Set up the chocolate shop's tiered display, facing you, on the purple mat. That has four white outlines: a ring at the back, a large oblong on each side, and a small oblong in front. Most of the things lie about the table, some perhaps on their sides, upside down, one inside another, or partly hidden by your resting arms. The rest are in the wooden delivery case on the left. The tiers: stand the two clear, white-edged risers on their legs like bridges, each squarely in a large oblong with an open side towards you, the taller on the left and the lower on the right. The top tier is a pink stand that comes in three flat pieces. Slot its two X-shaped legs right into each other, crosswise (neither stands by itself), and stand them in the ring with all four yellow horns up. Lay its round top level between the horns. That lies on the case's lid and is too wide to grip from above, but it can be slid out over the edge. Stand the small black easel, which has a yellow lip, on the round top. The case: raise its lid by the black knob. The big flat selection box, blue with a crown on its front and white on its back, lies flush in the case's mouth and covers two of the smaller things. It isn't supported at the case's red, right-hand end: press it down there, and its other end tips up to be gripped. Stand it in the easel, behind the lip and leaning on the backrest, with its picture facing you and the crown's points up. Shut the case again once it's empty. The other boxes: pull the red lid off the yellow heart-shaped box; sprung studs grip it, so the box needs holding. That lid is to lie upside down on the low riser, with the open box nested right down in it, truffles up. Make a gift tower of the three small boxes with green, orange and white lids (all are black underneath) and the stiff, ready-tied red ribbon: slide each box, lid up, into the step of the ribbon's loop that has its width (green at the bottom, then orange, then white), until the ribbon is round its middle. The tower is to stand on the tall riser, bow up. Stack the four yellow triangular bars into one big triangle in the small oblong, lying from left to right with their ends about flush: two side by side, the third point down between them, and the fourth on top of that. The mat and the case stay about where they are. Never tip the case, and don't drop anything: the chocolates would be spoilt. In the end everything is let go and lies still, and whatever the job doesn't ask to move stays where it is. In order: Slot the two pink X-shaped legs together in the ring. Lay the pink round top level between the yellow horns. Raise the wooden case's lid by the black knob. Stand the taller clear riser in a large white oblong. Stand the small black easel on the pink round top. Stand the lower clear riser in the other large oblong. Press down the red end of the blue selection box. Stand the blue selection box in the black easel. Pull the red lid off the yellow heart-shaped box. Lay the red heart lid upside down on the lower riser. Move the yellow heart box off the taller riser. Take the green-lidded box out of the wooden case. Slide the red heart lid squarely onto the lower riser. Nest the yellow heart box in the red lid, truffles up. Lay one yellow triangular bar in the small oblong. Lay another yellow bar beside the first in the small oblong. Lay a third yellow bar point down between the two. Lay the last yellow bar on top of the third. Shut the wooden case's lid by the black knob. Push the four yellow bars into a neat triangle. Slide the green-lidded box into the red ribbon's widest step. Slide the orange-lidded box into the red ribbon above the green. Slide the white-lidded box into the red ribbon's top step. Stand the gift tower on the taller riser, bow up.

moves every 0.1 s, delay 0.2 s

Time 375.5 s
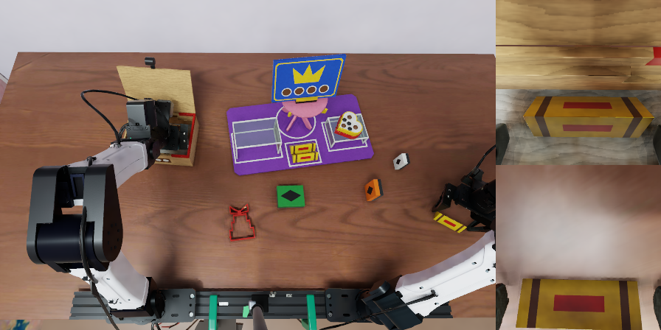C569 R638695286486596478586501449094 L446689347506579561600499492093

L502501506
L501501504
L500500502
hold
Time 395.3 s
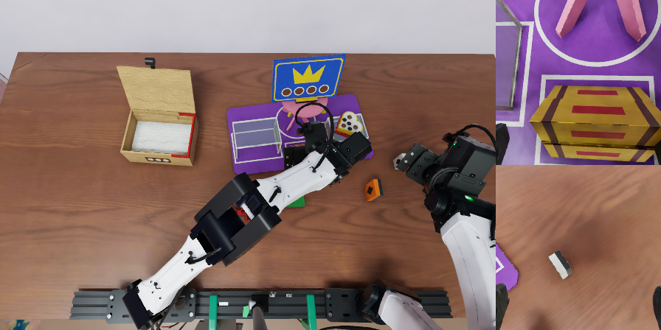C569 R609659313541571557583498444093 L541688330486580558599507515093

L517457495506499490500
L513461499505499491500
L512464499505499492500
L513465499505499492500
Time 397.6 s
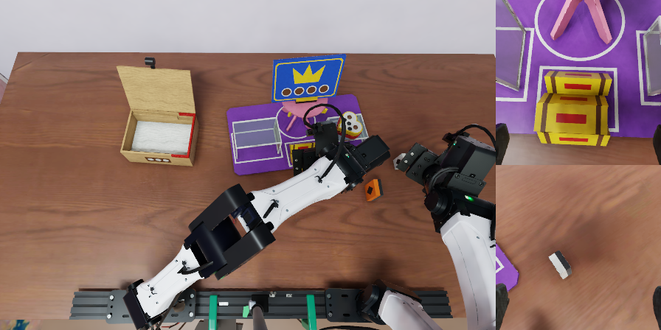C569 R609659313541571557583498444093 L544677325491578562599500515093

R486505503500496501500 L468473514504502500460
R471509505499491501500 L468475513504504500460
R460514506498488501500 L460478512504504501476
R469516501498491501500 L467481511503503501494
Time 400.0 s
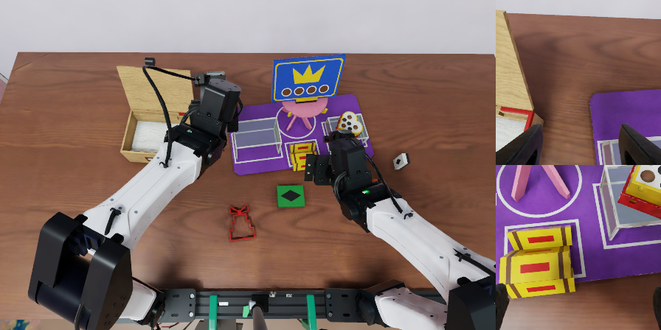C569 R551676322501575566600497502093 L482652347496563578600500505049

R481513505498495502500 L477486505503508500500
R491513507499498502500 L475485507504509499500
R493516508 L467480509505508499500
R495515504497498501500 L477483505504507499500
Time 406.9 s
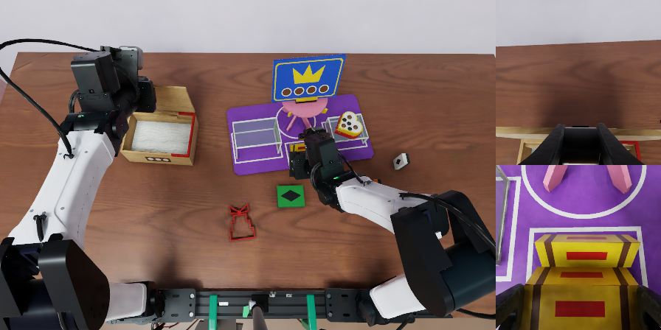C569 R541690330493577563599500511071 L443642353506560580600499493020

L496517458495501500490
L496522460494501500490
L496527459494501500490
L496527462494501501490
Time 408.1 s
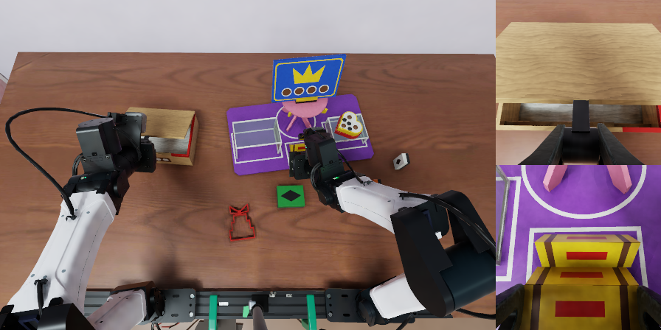C569 R541690330493577563599500511071 L440664324506574568600499493020

L498532490495501500490
L498525492496501500490
L499517494
L499514495
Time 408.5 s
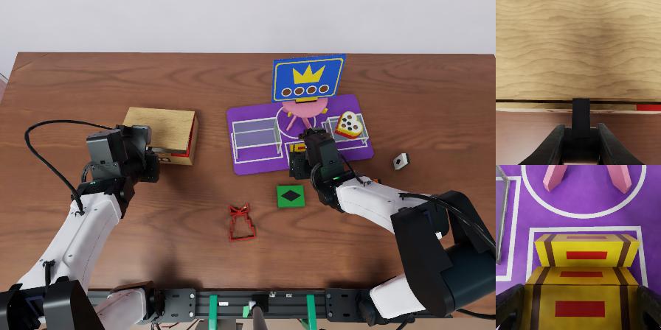C569 R541690330493577563599500511071 L440674321505578562600499492020

L499513495
L499513496499500500490
L499512496
L499512496
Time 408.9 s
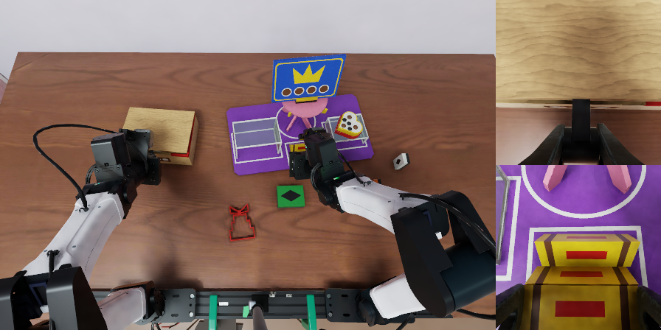C569 R541690330493577563599500511071 L440678321505579561600499492020

L499511496499500500490
L499508496
L499505497
L499503497
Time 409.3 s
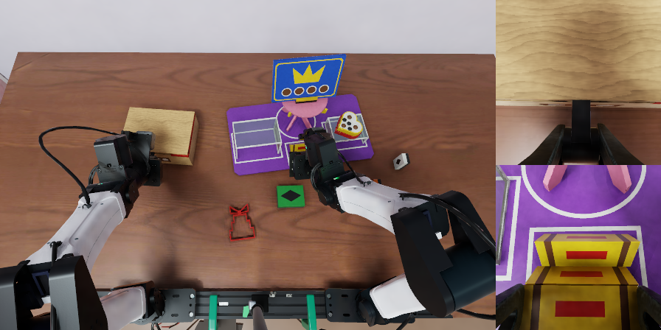C569 R541690330493577563599500511071 L440681321505580560600499492020

L499503496
L499503496
L499502497
L499502497
L499502496
L499502497
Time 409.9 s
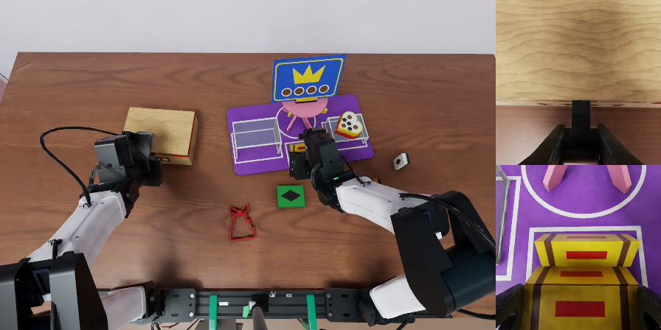C569 R541690330493577563599500511071 L440681321505580560600499492020

L499502497
L499501497
L499501497
L499501497
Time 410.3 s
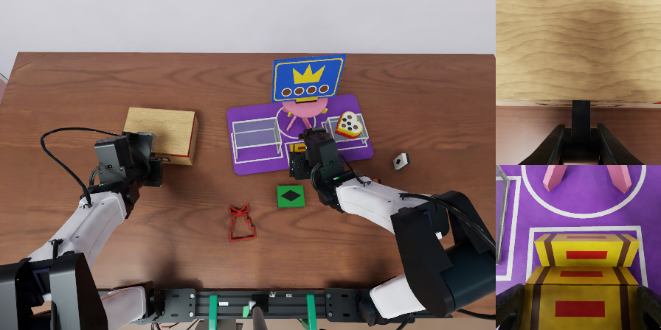C569 R541690330493577563599500511071 L440681321506579561600499492020

L500501497
L500501497
L500501498
L500501498
L500502498
L500502498
L500502498
L500501498
R499495504502500500490 L500502498499500500527
R497489507504500501490 L500502498499500500527
R498486507503500501490 L501501499500500500520
R498483506 L502495505
R499484505 L502495506
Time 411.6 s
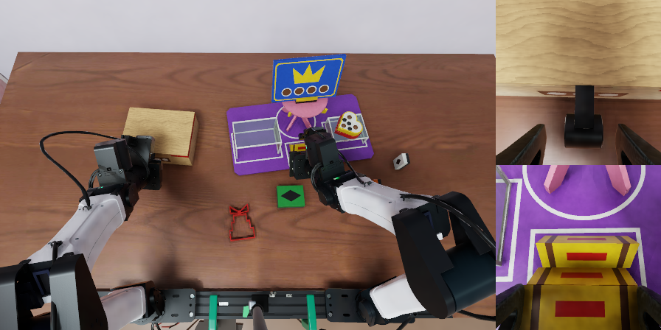C569 R541689330492577564599501511071 L439683318505581559600499493045

R498483507 L502495506
R498481506501500500490 L501487499
R499480504 L500479492
R497479513 L500471486
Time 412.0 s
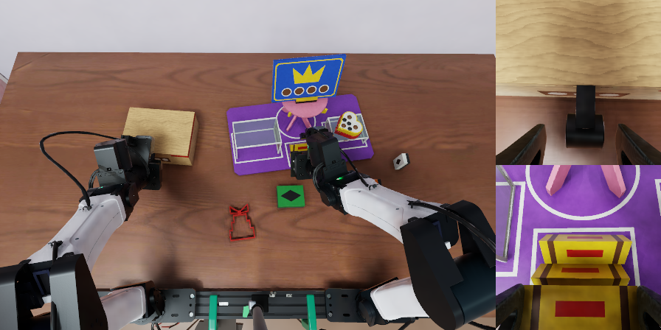C569 R542686328493578563599500511071 L439683318505580559600499493045

R496480521504500501490 L499471485
R496484523503500501490 L498474488
R498489519 L498481494
R499496518 L499487500
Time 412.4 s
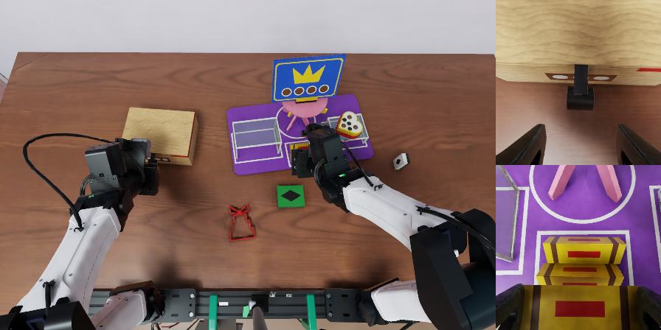C569 R542682329493578562599500512071 L439675313504580559600499494045

R499502519 L500492503
R499503518 L501493504
R499506515 L501493505
R499507513 L501493505
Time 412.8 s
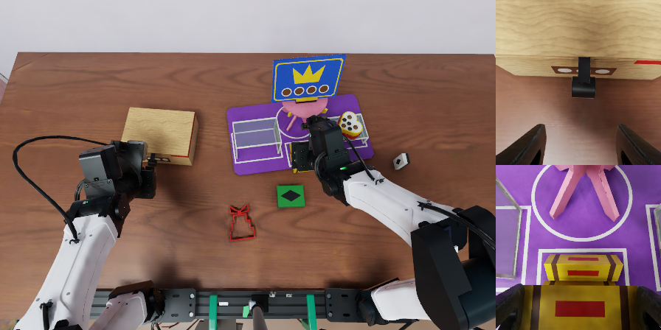C569 R541681333492577563599500512071 L439673311504580560600500494045

R498508513 L501493505
R499508512 L501493505
R499509511 L501494504
R499510510 L501497502
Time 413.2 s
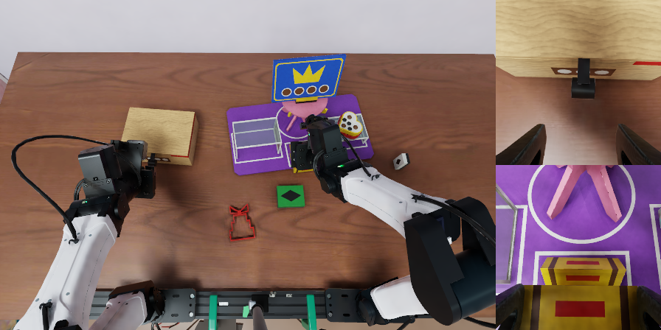C569 R541683334492577563599500512071 L439672311504580560600500493045

R500509508
R500507507
R501506506
R501505506
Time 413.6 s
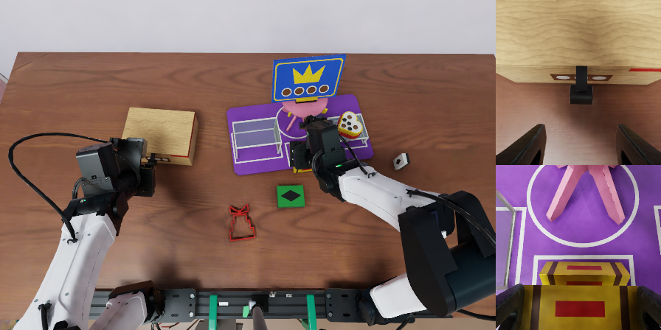C569 R541684335492577564599500512071 L439671312505579561600499492045

R501506506
R501506506
R500504505
R499499506
R498496506
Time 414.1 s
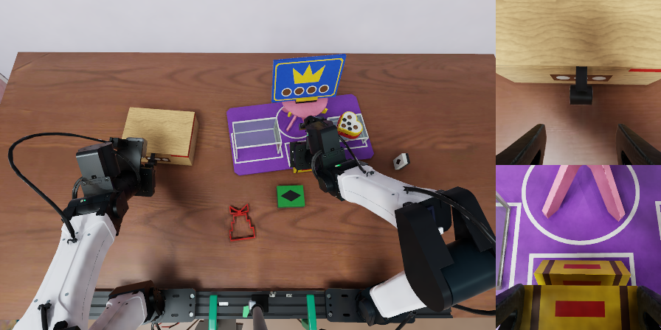C569 R541686335493578563599500512071 L439671312505579561600499492045

R499496504
R500499502
hold
hold
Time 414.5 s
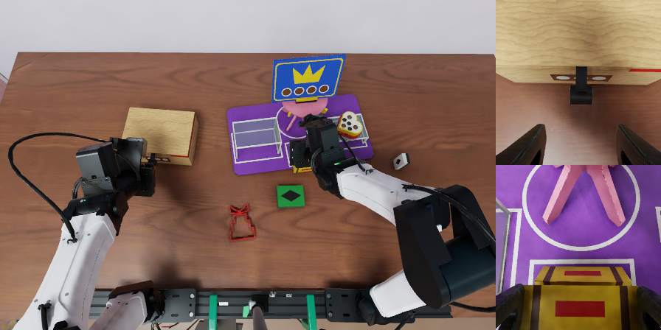C569 R541686337492577563599500512071 L439671312505579561600499492045

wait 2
R499502500
R499505500
R499507499
R500508499
R500509498
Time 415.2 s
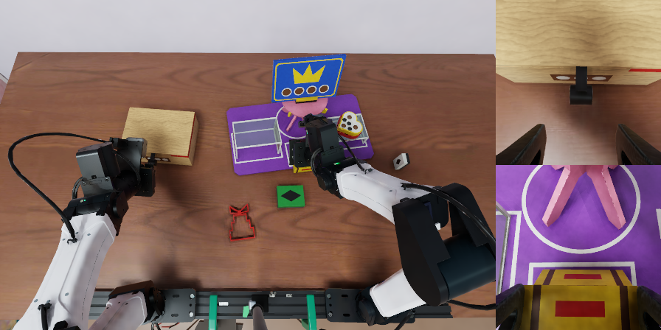C569 R541686337492577564599500512071 L439671312505579561600499492045

R500509497
R501507497
R501506496
R501505496
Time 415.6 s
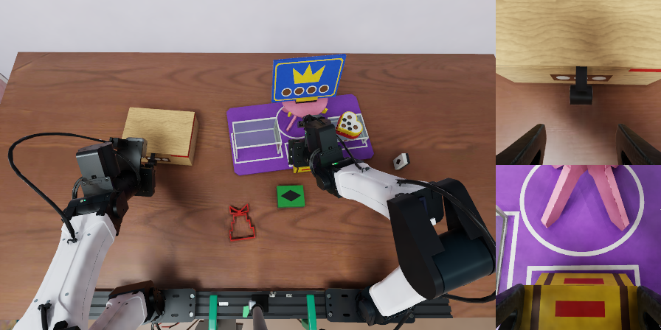C569 R541688338492576564599500512071 L439671312505579561600499492045

R501504496
R501504495
R501504495
R501504496
R501504496
R501504496
R501504496
R501504496
R501504496
R500503497
hold
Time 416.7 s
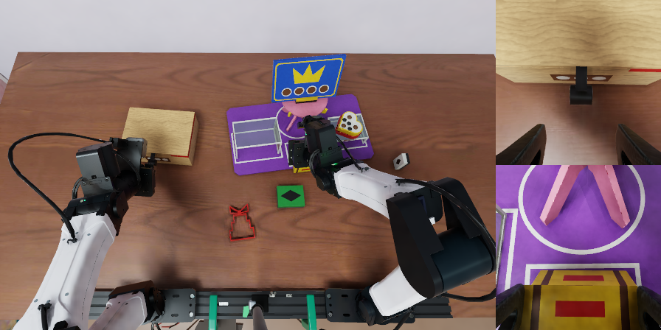C569 R541689338492577564599500512071 L439671312505579561600499492045

hold
hold
R501500500500501500524
R501500500500501500524
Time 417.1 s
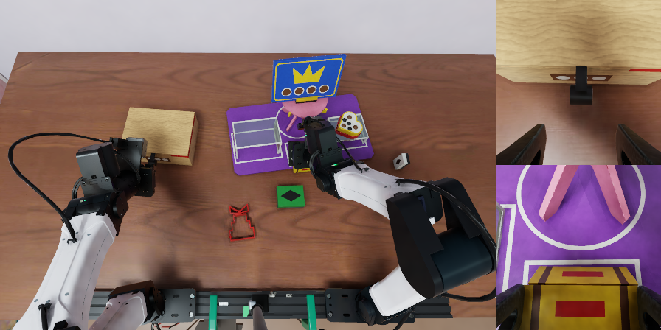C569 R541689337492577563599500512071 L439671312505579561600499492045

R500500500500501500520
hold
hold
hold
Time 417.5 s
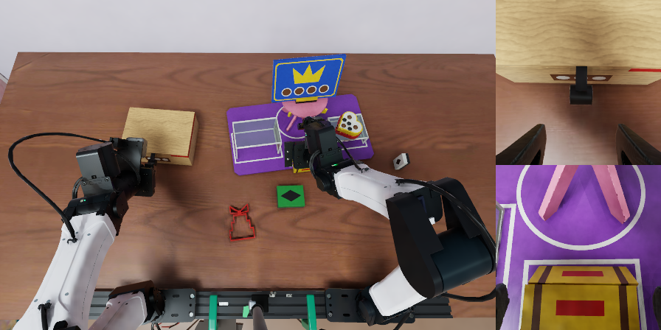C569 R541689337492577563599500512093 L439671312505579561600499492045

R501495497
R502491493
R502487487
R501481486
R499480482504499501500
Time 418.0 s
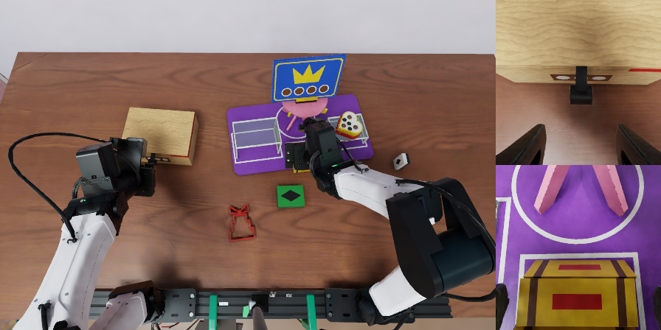C569 R542690335494578562599500511093 L439671312505579561600499492045

R499484479503499501500
R499489483
R499489487503499501500
R499491487503499501500
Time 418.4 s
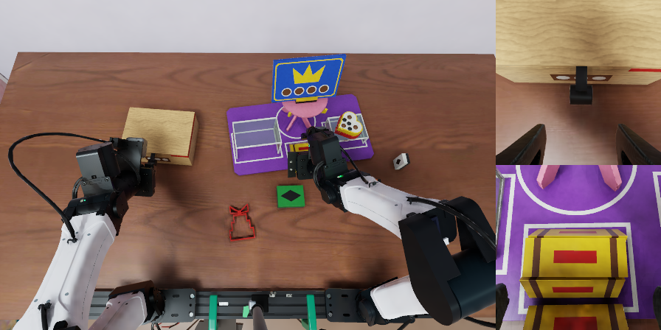C569 R543688328494579561599499511093 L439671312505579561600499492045

R499491487503499501500
R498490492504499501500
R497489495504500501500
R497491497503500501500
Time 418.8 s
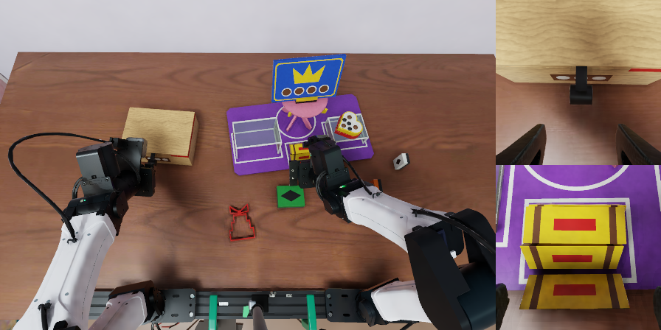C569 R544689323494579561599499512093 L439671312505579561600499492045

R497494498503500501500
R498496499503499501500
R497497499503499501500
R497496499503499501500
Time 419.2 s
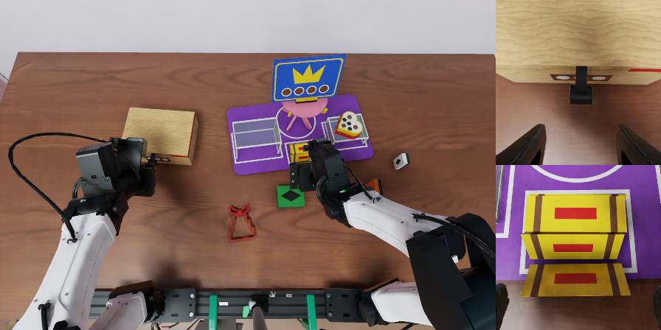C569 R544689321494579561599499511093 L439671312505579561600499492045

R497495500
R497495500
R497494501
R497494501
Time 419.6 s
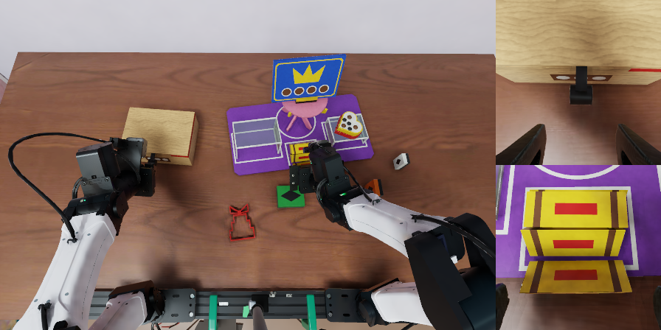C569 R544690321493578562599499511093 L439671312505579561600499492045

R497494501
R498494501
R499494502
R499495502
R499497501
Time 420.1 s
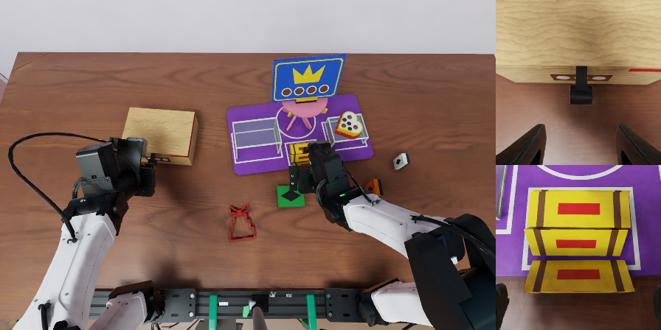C569 R543689321493578562599499512093 L439671312505579561600499492045

hold
hold
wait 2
R501502494493500499476
R502504489488499499476
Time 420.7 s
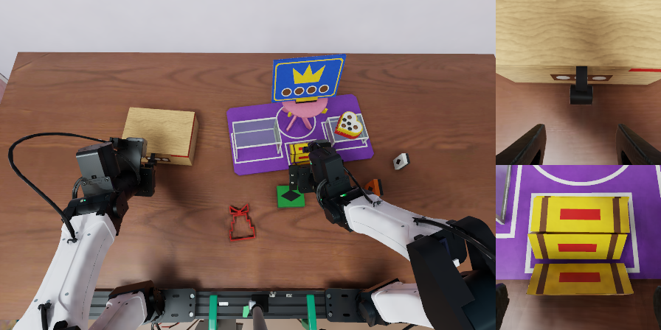C569 R543688321493577563599500512093 L439671312505579561600499492045

R499500494489499500489
R494494505493499503466
R493496507493500503466
R495499505493500503484
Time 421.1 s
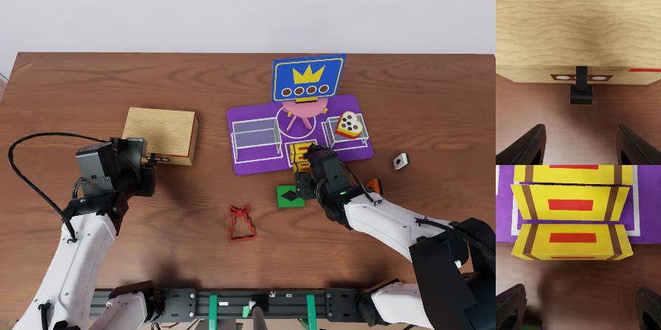C569 R545692315496585552599497513061 L439671312505579561600499492045

R496504507493500502500
R498508507493500502500
R498510508493501501500
R498508506494500501500
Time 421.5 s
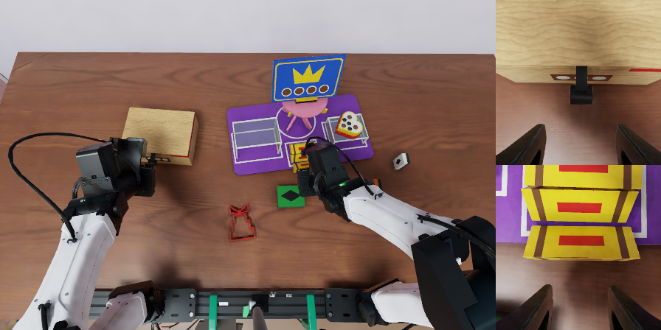C569 R544691315495588546599498514036 L439671312505579561600499492045

R498504506496500502500
R498502506497500502500
R499502506
R499502506
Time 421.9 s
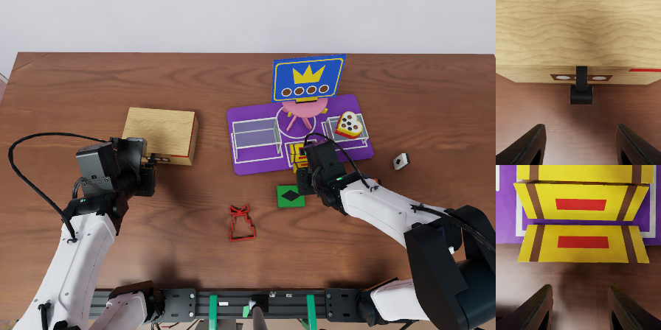C569 R544693316495590543599499514036 L439671312505579561600499492045

R499502505
R499502503
R499501502
hold
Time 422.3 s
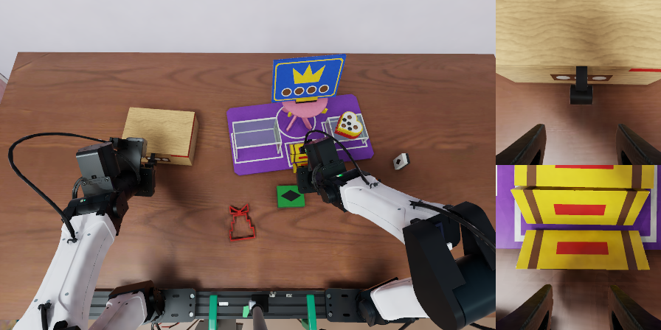C569 R543693317494591541599500513036 L439671312505579561600499492045

hold
hold
hold
R500500503
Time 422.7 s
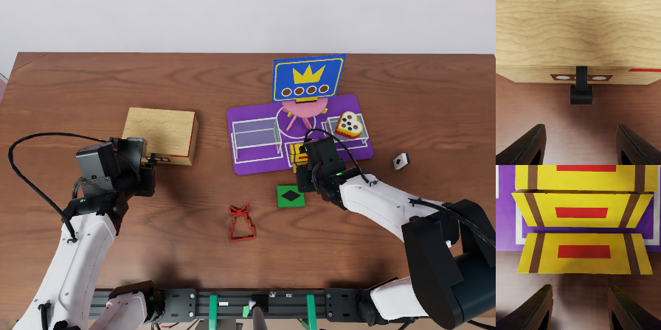C569 R543694317494591541599501513036 L439671312505579561600499492045

R500500506
R500499507
R500498506
R499498505
R499497505
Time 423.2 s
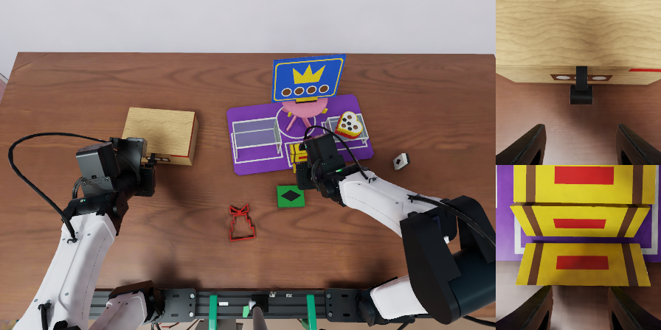C569 R543694319494591541599501513036 L439671312505579561600499492045

R499498504
R499499504
R500500504
R500500504
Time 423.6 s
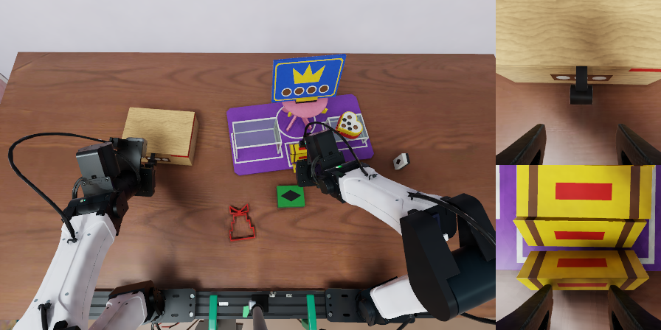C569 R543693321494591541599501513036 L439671312505579561600499492045

R500500503
hold
hold
hold
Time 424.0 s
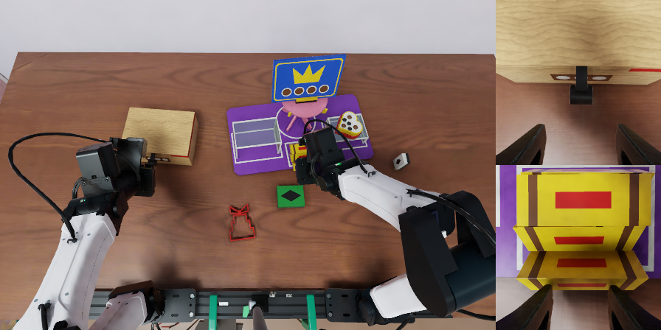C569 R543693322494591541599501513036 L439671312505579561600499492045

hold
R500500497501500500500
R501500495
R501500494506500501500
R501499494511500501500
R503499490514499501500
R504496490515500500500
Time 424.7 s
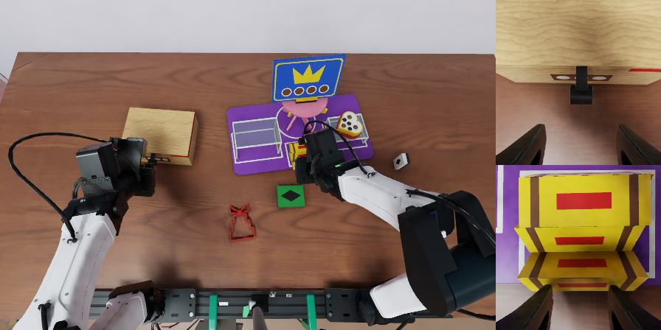C569 R542693323493589545599502513036 L439671312505579561600499492045

R503497489510500499540
R503498490504500498540
R503498492502500498536
R502497494502500498518
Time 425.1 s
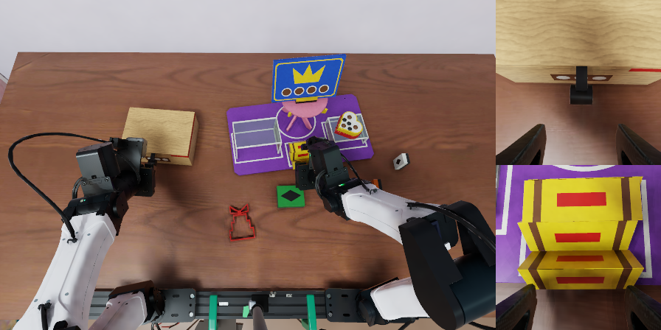C569 R543693322491582556599502514066 L439671312505579561600499492045

R502497493502500499508
R502497493
R501498495
R500499498
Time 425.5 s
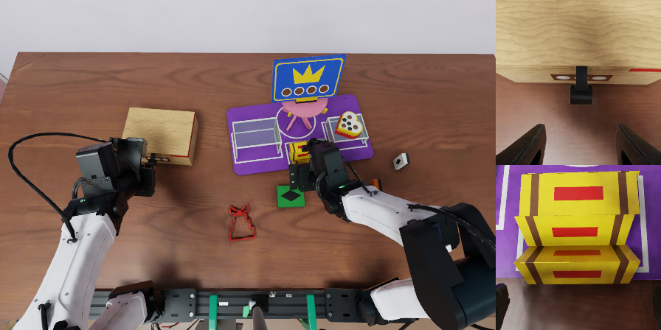C569 R544692321491582557599501514093 L439671312505579561600499492045

R499501502503500499500
R499502507504500500500
R500503505
R502508503501500499500
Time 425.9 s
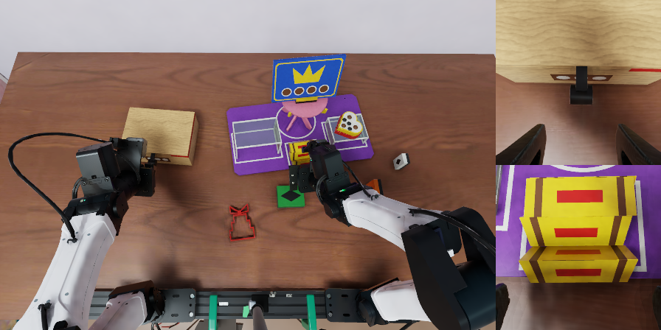C569 R543691322491579560599501514093 L439671312505579561600499492045

R502510504501500499500
R502513503
R503514502499500499500
R503513504501500499500
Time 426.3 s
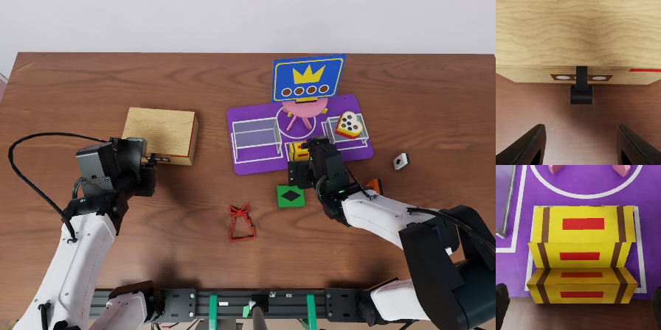C569 R542690325490575565599501514093 L439671312505579561600499492045

R503512503
R504514499
R504512498497501499500
R504511498
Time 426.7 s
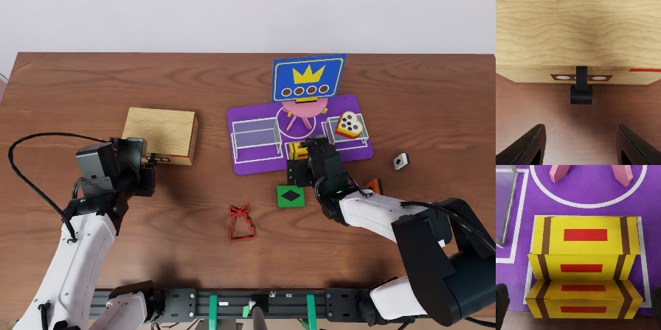C569 R542690326490573568599500515093 L439671312505579561600499492045

R504511498
R504511497497501499500
R504511497497501499500
R503508497
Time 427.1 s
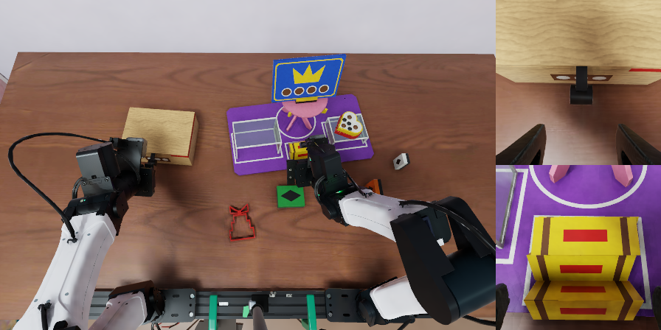C569 R542691327490573568599500515093 L439671312505579561600499492045

R502505499
R502502500
hold
hold
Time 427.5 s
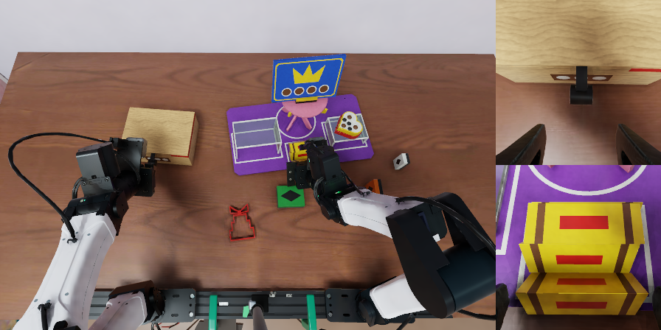C569 R542693326490574566599500515093 L439671312505579561600499492045

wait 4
R499499502504499501495
R498498504509498502495
R498500507507498501500
R499503508503499500500
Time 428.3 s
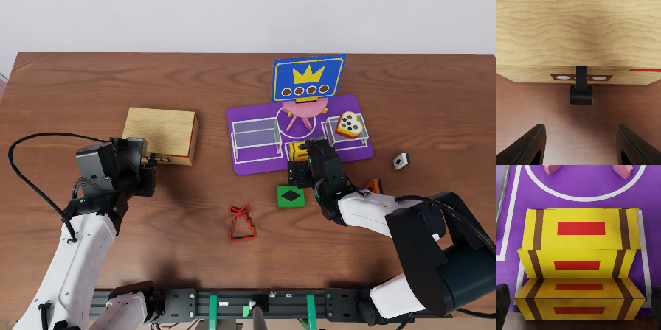C569 R542692327489571570599501514090 L439671312505579561600499492045

R498501513
R495497518
R493493523503499501500
R493492523503498501500
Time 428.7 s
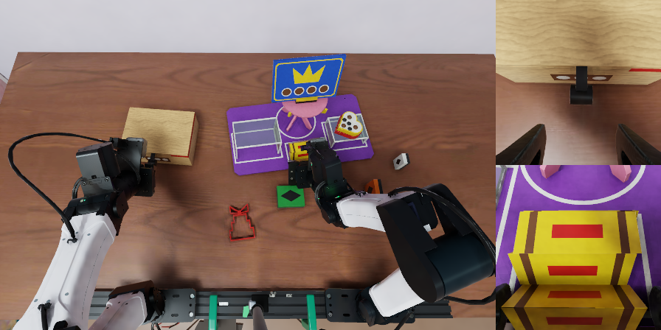C569 R543694328489569572599500515089 L439671312505579561600499492045

R493492520
R493493518
R492493517
R492494515
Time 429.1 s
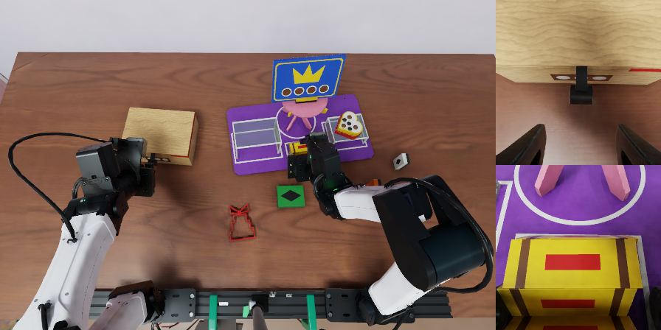C569 R543694333490568573599500514089 L439671312505579561600499492045

R493493515
R493493516
R493493514
R493494511
